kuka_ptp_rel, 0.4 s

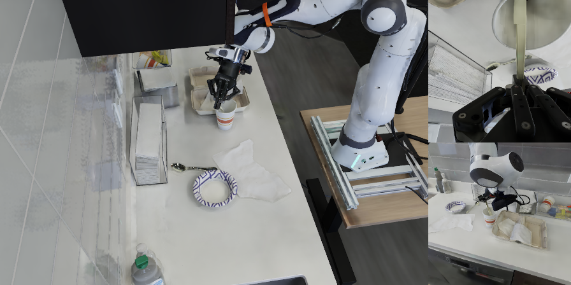R joints -18 -2 -10 -133 53 124 -119, 522 -116 336, 39 55 -74, -83 56 -2, 7. Camera 651 839 1284, -8 -63 -77, -99 12 0

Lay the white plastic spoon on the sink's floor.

PTP_REL {A1 -0.62, A2 -4.52, A3 -1.84, A4 3.59, A5 -2.53, A6 -7.13, A7 4.82}
GRIP(0.0)
